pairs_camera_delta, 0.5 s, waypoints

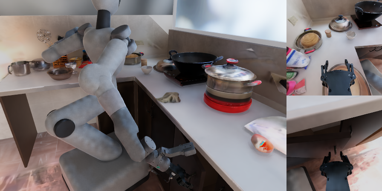R 186 355 750, 74 59 33, 6 42 -90, 40. L -318 -396 1597, 76 43 50, 32 42 -85, 70. Camera 501, 0 -91 -42

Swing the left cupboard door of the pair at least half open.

R: position x=+5 y=+2 z=+3 rotation rx=+0.0 ry=+0.0 rz=+0.1 grip=-6
